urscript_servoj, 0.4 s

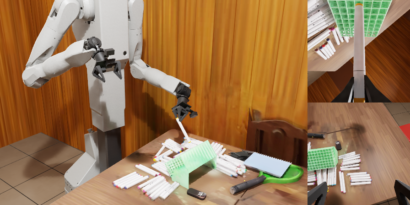R joints 14 -31 10 142 -68 -54 -60, 439 -213 522, 78 1 -63, 0 -100 -2, 89. L joints -6 6 2 -90 131 27 -51, 540 137 245, 53 -66 -53, 76 10 64, 13. Torso joints -37. Base. Head 8 66. Camera 1682 -940 920, -74 58 -34, 62 79 0
servoj([0.2366, -0.5399, 0.1703, 2.4711, -1.1955, -0.9494, -1.0404]) # right
rq_move(2) # right
servoj([-0.1028, 0.0996, 0.0387, -1.5706, 2.2895, 0.4694, -0.8968]) # left
rq_move(218) # left
set_torso([-0.037])
set_base([0.000, 0.000, 0.0000])
set_head([0.1430, 1.1585])

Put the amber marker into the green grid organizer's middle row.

servoj([-0.0795, 0.0996, 0.0280, -1.5296, 2.2739, 0.4849, -0.8859]) # left
rq_move(255) # left
set_base([0.000, 0.000, -0.0001])
